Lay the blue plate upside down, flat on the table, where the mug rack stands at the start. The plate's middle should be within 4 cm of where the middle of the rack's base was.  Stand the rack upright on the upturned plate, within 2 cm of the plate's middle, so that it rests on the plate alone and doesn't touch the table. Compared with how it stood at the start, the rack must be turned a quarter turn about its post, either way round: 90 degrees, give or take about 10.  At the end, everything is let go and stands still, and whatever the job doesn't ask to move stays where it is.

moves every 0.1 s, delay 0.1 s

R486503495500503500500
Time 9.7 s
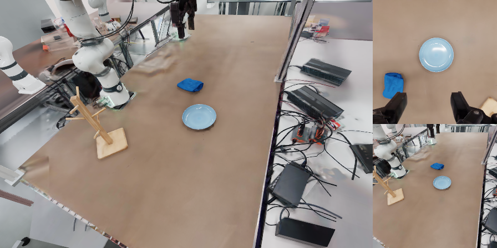C550 R494570422499600497453497412062e383520466

R472506490500505500500
R464507487500506499500
R477504493500503499500
R480505494500503500500
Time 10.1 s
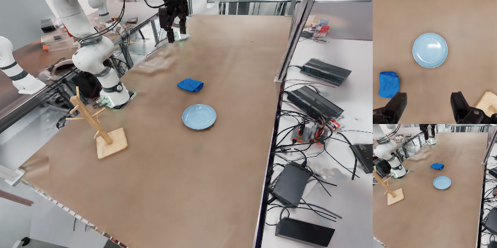C550 R484571418499600498447497415062e377518468

R475507490500505500500
R465507486500506499500
R475504493500504499500
R478505495500504499500
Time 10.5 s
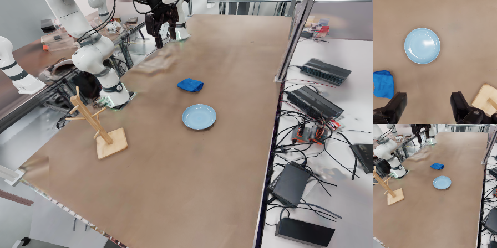C550 R471574414499600498441498419062e368517471

R475507491500505500500
R465508486500506499500
R477504492500503499500
R479505493500503500500
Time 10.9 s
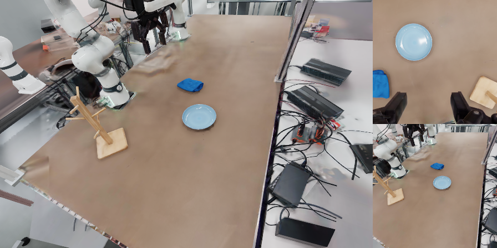C550 R461576410499600499436498423062e360516474

R475506490500505500500
R465507487500506500500
R476504493500503499500
R479505494499503500500
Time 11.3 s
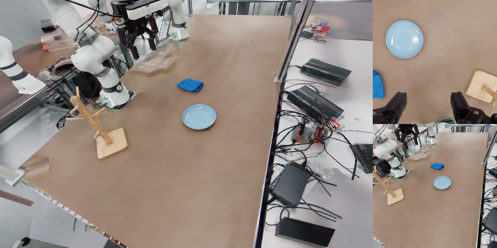C550 R450578406499600499431499428062e354517477

R474507489500505500500
R464507487500506499500
R477504492500504499500
R479505494499504500500
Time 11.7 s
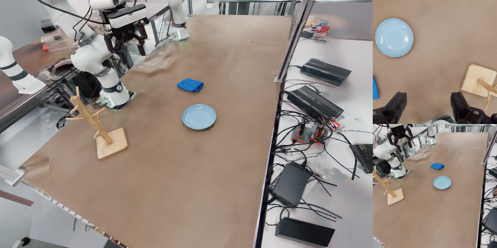C550 R438580402499600499426499433062e348518480

R475507490500505500500
R465507486500506499500
R476503492500503499500
R479505494499503500500
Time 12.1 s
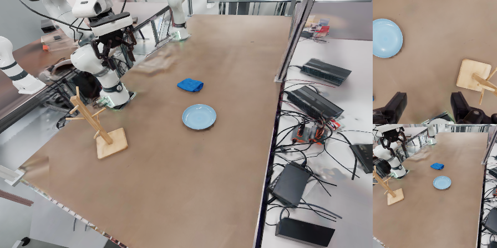C550 R428583398500600500421499439062e343519483

R475507491500505500500
R465508487500506500500
R477504492500503499500
R480504493499503500495
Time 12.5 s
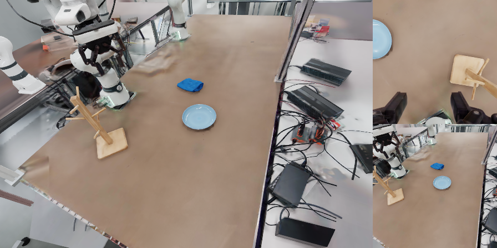C550 R417585394499600500417499444062e340520486

R474506490500505500495
R464507487500506500500
R477505492500503499500
R480505493499503500500
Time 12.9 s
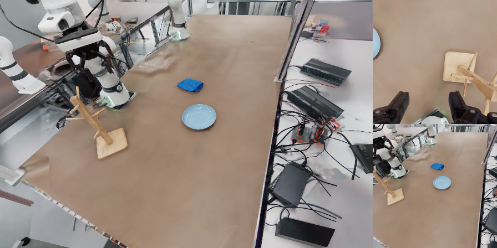C550 R407587390499600500414500450056e338521488

R474506490500505500500
R465507487500506499500
R477504492500504499500
R480505494499504500500
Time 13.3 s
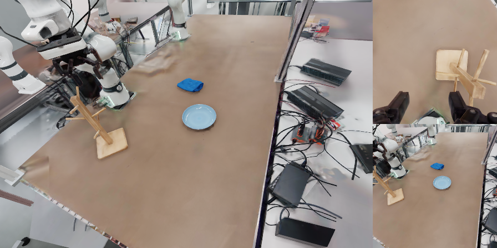C550 R395590386500600500410500457056e336522490

R474506490500505501500
R467507488500505500500
R477504492500503499500
R484504494499503500500
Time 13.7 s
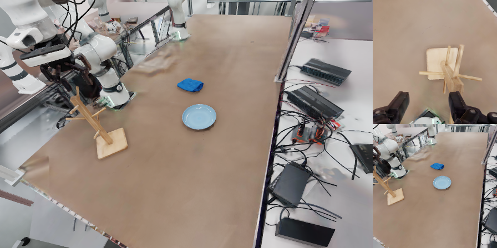C550 R384592382500600501407500463056e335523491

R484504494
R483504494500503500500
R487503495
R490502496500502500500
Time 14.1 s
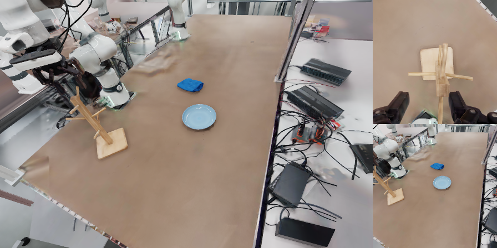C550 R378593380500600501406500466056e335523492

R492502496
R493501497
R493501497500501500500
R493501497
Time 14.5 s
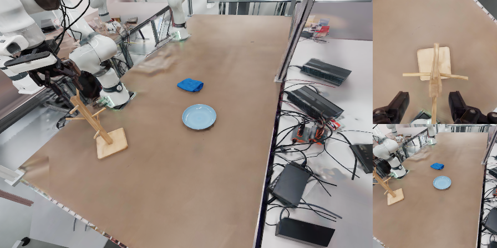C550 R375594379500600501405500468056e335523492

R492502496500502500500
R495501497
R498501498
hold
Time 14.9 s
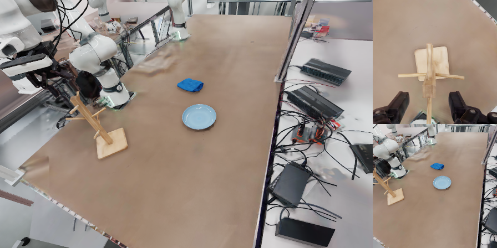C550 R373594378500600501405500470056e335523492

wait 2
R500511500499500500491
R500520501500500500491
R500524502500500500492
R499512501
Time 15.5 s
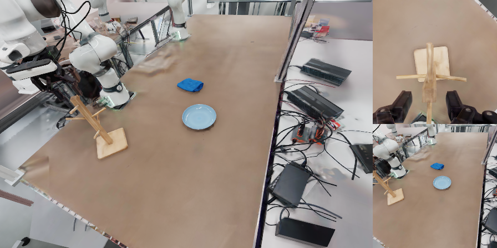C550 R373600378500600501405500469048e335523492

R500508500499500500492
R499509501500500500492
R499512502500500500493
R499509501
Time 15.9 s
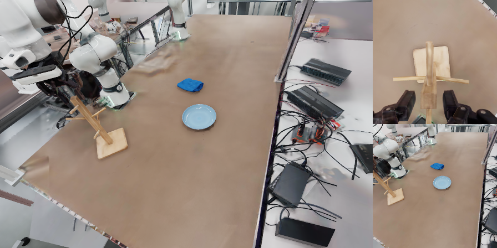C550 R373605379499600501405500469039e335523492

R500507500
R500507501
R499508501
R499508500
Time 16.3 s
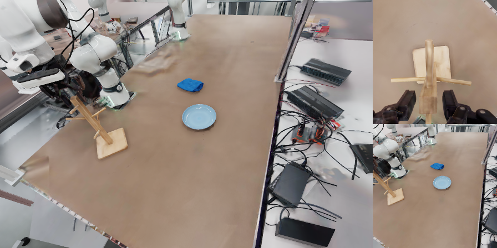C550 R373608379499600501405500469039e335523492

R499504500499501499460
R500501500499501500460
R500500501500500500461
R500500501500500500468
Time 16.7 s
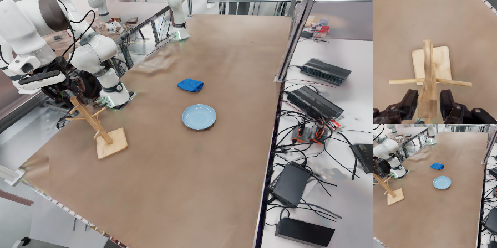C550 R373609379500600500405500469025e335523492

R499500501500500500474
R499500501500500500475
R499500501500500500475
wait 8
R498487499
R497473499500498500490
R488471496500493500490
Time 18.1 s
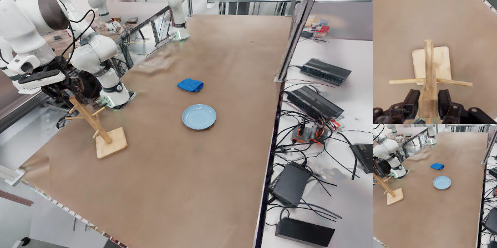C550 R372604379499600500405499468025e334523493

R482480495500489499490
R473495491501486499490
R469497489500483500490
R468497489500483500490
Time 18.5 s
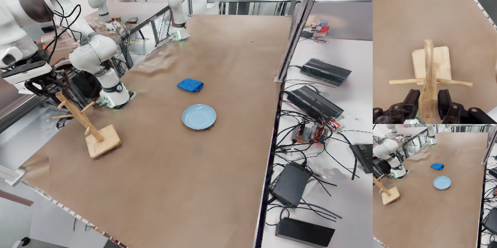C550 R361600376500600501414500449025e332524493

R469497489499483500490
R469497489499483499490
R468497490500483500490
R468497490500483500490
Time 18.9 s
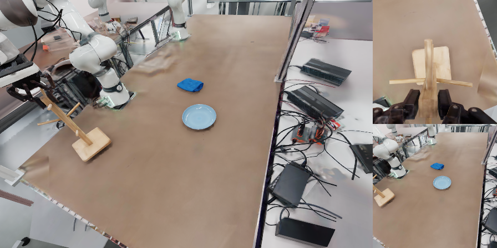C550 R349600373500600500427500431025e329525491

R469497489500483500490
R469497488500483500490
R468497488500483500490
R471497488500485500490
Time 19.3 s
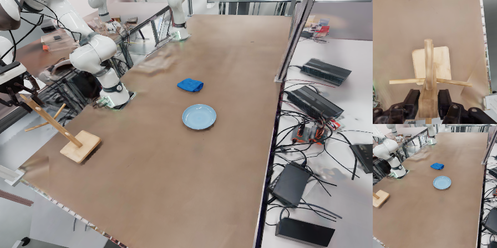C550 R333600369500600501451500413025e325526489

R476497490500487500490
R481497492500489500490
R490496494499495500490
R492497496499496500490
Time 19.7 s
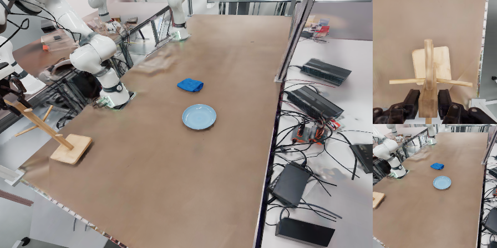C550 R324600366500600501464501407025e323527486

R493497495500494501490
R490497495500495500490
R492497495500496500490
R494497495499496500490
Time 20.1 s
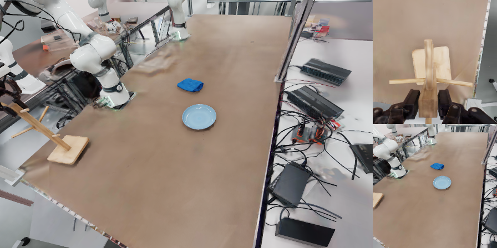C550 R321600366500600501471501404025e322527485

R494497495499496501490
R494496495499497500490
R494497495500497500490
R497497496
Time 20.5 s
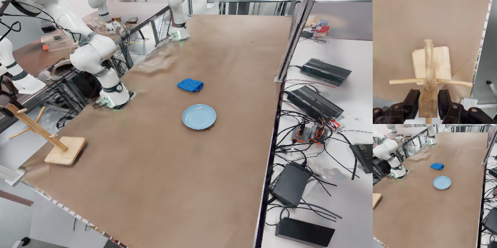C550 R318600365500600500475500403025e322528485

R500497497
R501496498
R501496498
R501496498
R501496498
R501497498
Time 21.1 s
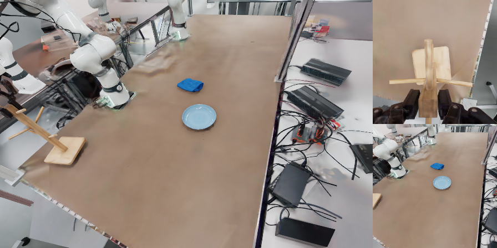C550 R318600365500600500476500403025e321528484

R500498499
hold
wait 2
R501506499
R501512499
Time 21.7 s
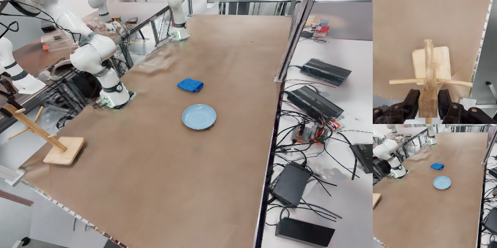C550 R318600365500600501476501403025e321527484

R500515499
R499512498
R499508499
R500508499
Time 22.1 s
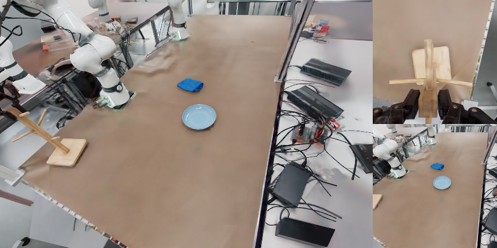C550 R318605364500600501476501403025e321528484

R500506499
R499506499
R500507499
R500506499
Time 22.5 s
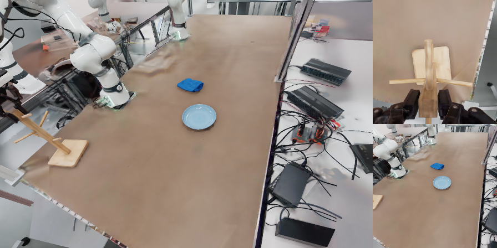C550 R318608365500600501476501403025e321528484

R500503498499500501514
R499500499499500501513
R500500499500500500513
R500501500500500500509
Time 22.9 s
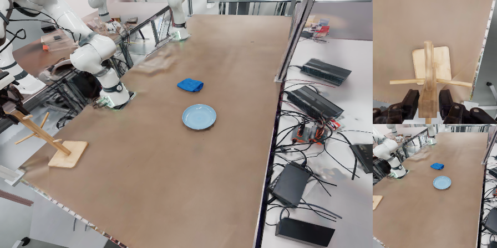C550 R318608364499600500476500403032e321528484

R500502500
R500502500
R500502500
R500502500
R500502500
hold
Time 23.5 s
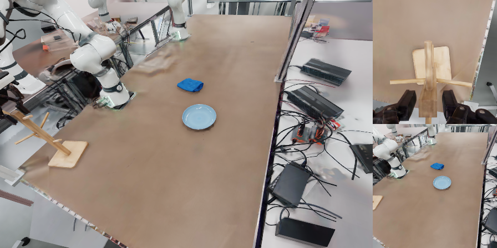C550 R318608364500600500476500403038e321528484

hold
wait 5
R503480501500500500510
R505459501500501500510
R517455505502502498513
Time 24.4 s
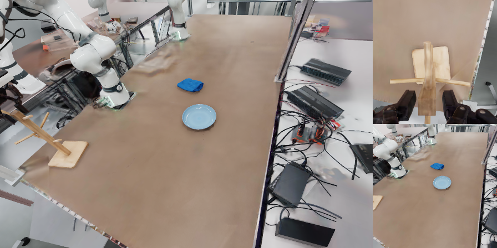C550 R319601364499600500476499403045e322527484

R526470508504503497507
R533490508504504497500
R535496508504505498500
R534499509503505498500
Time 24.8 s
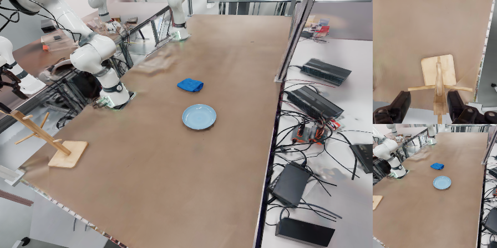C550 R329593366503600504471505404052e324526483

R533502508503505498500
R534503508503505497500
R535504508504504497500
R521502505502502498500
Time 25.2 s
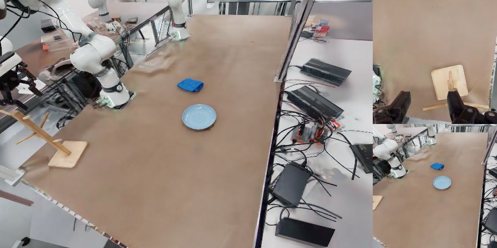C550 R346595370507599509464511407052e326525482

R520504505502503499500
R526507507503504498500
R536510508503504497500
R534512506503505498500
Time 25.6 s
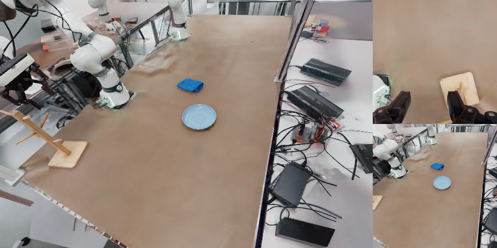C550 R354597372509599512461515409052e327524481

R530514507503505497500
R531516507503504497500
R519509504501502498500
R519510504502502499493
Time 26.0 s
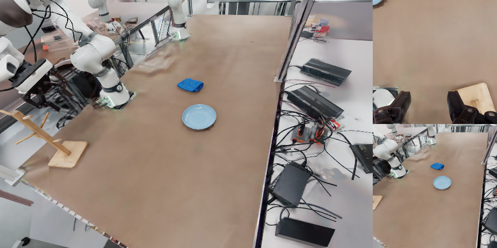C550 R367603374513598515456520412052e329523479

R524513505503504498493
R532519506503504498494
R520512503
R518509504501503498500
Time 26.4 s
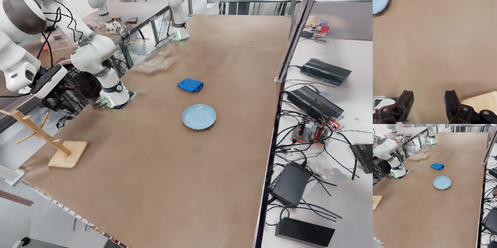C550 R378610376515597518453523415045e332522477

R523512506503504497500
R532519508503504497500
R521512503
R519510503501502499495
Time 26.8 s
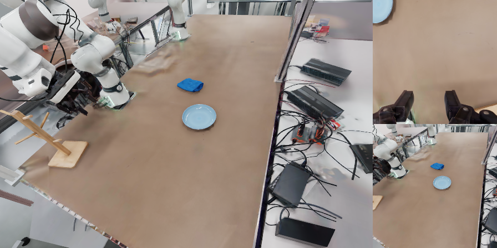C550 R387616378519596520449527418045e334521474

R523512506503504498495
R532520507503504497495
R521513503502502498500
R519509503502503498500
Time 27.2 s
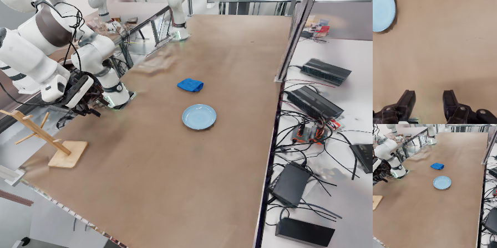C550 R397622380522595523446531422040e338520471

R524511505503504498500
R532519507503504498500
R520514503
R519510503501502498495
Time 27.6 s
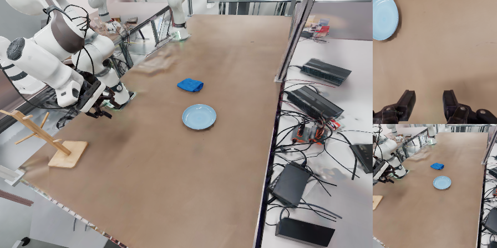C550 R406627382525594525443535425040e342519468

R524511505503503497495
R533519507503504497500
R520513502502503499500
R519510503502503498500
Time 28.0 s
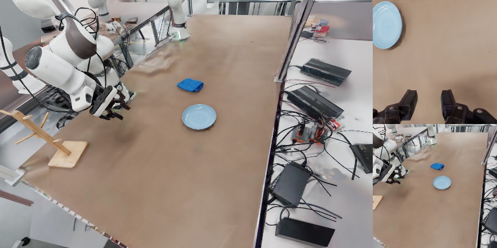C550 R416634384529592526441539429034e349518464

R524511506503503497500
R532519507503503498500
R521514503
R519509502501503498495
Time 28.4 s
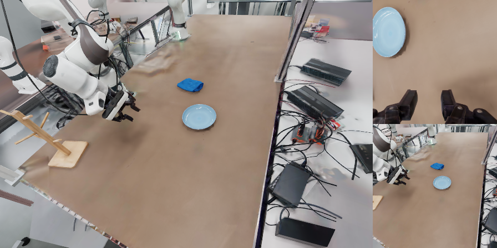C550 R426640386531591528439542433034e356517460

R524510505503504496495
R532519507503504497500
R521515503
R521510502501502498500
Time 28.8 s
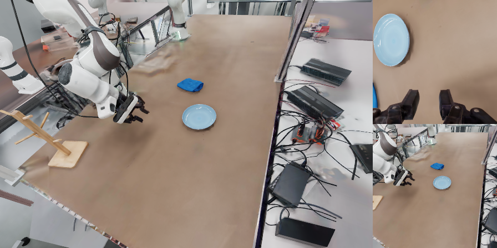C550 R434645388535589529437546437029e364518458

R524509505503504497500
R532518507504504497500
R522514503
R521510502501502498495
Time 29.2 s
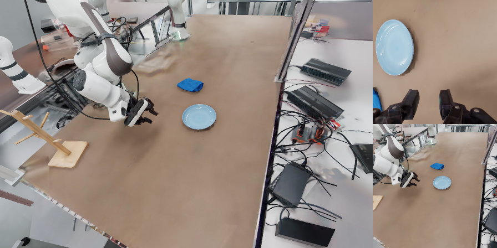C550 R444651390539587531435549442029e374519456

R524510504502504497495
R533518507503504497500
R522515504
R521510502502502498500
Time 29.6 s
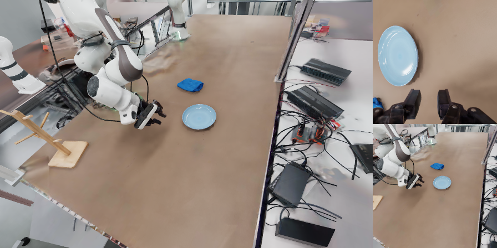C550 R455658392542585531433552447024e386522454

R525509504503504497500
R530517506503503497500
R522515504
R517507502501502498495
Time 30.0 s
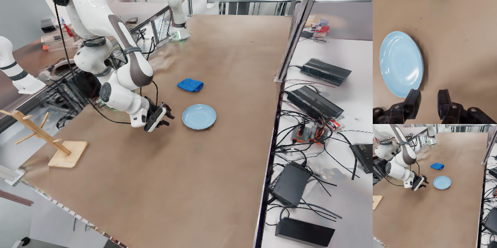C550 R463663394545583532433555451024e393526453

R515503502502503497495
R516507504502502498500
R514508502502501499500
R512504501
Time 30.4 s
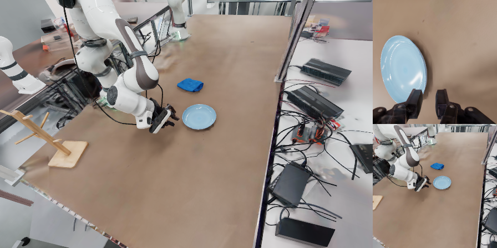C550 R469667395548582532432558454019e398528452

R509502502501501498500
R508502502
R508503502501501499500
R508503501
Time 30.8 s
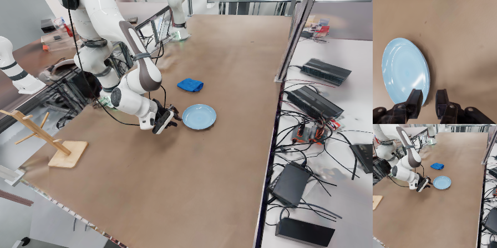C550 R472668395549581533432559456019e400530451

R508503501
R506501501
R503499501
R502498501
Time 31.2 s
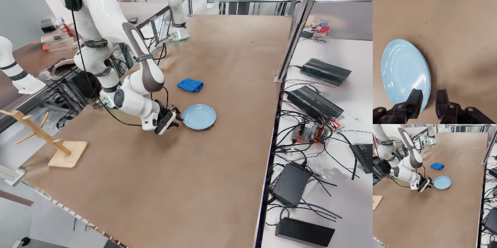C550 R474669395549581533432559456019e402531451

R502498501
R502498501
R502498501
R501499501
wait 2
